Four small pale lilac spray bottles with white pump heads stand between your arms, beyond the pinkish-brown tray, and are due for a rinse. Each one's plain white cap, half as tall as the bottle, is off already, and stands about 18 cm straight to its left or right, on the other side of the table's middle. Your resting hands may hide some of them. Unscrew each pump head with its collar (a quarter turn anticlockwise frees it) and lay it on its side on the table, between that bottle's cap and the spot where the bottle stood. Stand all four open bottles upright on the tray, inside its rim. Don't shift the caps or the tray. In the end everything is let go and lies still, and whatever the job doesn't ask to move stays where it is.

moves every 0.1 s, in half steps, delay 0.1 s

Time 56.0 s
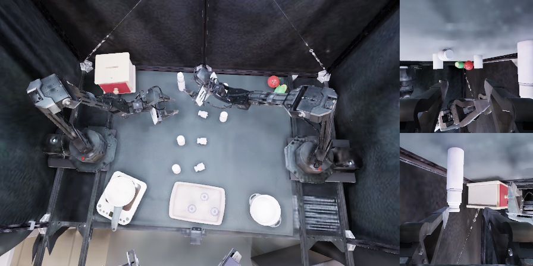C571 R486727386421539548449502414050 L474738369588538528470499595050

R505510523505504514500 L494504585500482497500
R505510520504504513500 L495504575500484497500
R503508519504502510500 L496502566500488497500
R506508519502502509500 L496504555499490499500
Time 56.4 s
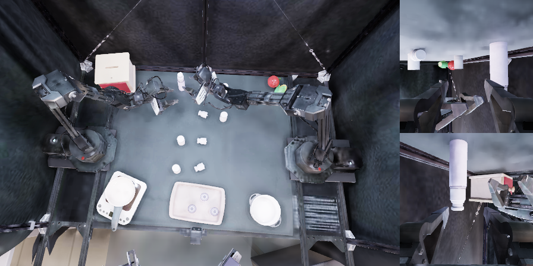C571 R485727389419531550448501414050 L473739381586537535463499593050

R506506519501502507500 L496500552500490497500
R505502517501504507500 L497502544499492499500
R507504513 L499500534500494500500
R505500512503502506500 L497502530500494500500
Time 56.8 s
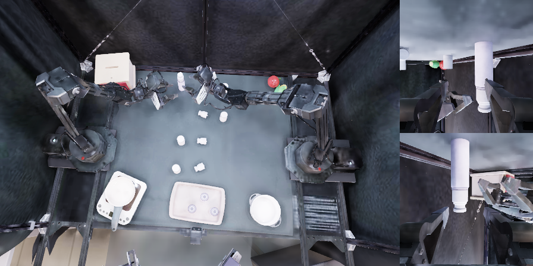C571 R485727390418528550448500415050 L472740387585536538459499591050

R504498513503502506500 L497500527499494499500
R504500513 L499500528499494499500
R505502514501502504500 L497500530500494497500
R505500514 L497502530499494499500
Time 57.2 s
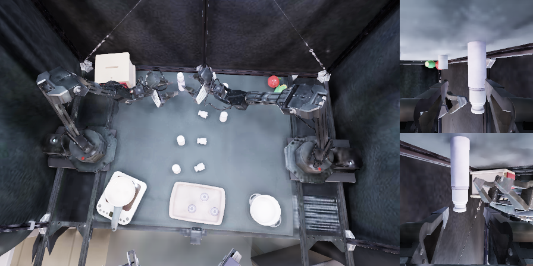C571 R485727390417525550448500415050 L472740390584536540457499590050

R505500514 L497500527
R505500512 L501498521
R507500513 L499500514
R505500512 L500500511
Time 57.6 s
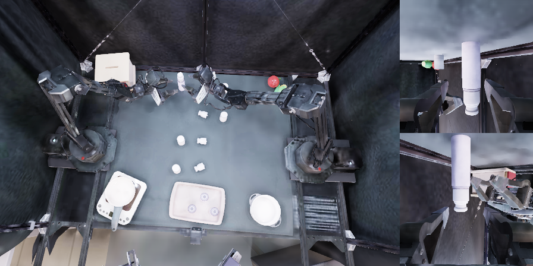C571 R485727391417525550448500415050 L472740392584536541457499590050

R507502510 L500498511
R505498509 L500498511
R503498506 L500500508
L500500506
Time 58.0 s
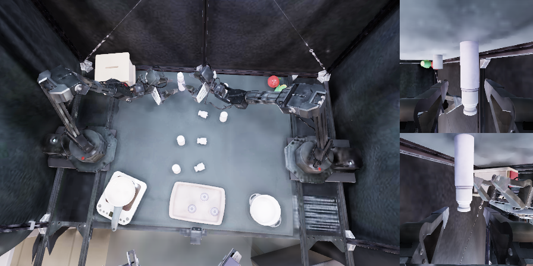C571 R485727392418524551447500415050 L472740393584536541456499590050

hold
hold
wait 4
R483506511 L518508511
R464512525 L536516521
